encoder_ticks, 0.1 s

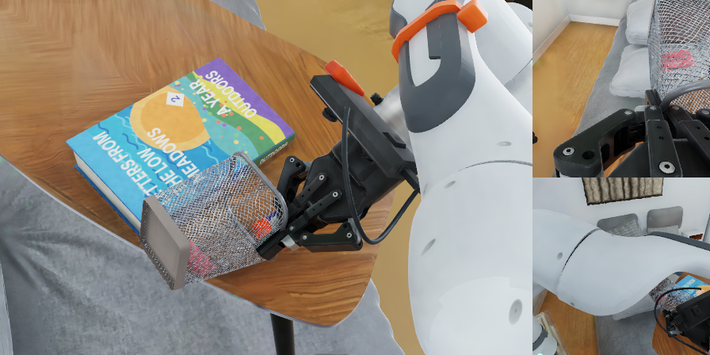R joints -62 39 1 -75 40 66 46, 412 -389 71, 23 85 -47, 96 -28 -3, 3. Camera 119 -84 760, 42 -43 -80, -71 -70 0
1338,2492,2054,1197,2502,2801,2567,3

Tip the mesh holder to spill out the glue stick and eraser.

1368,2412,2048,1156,2515,2859,2613,0
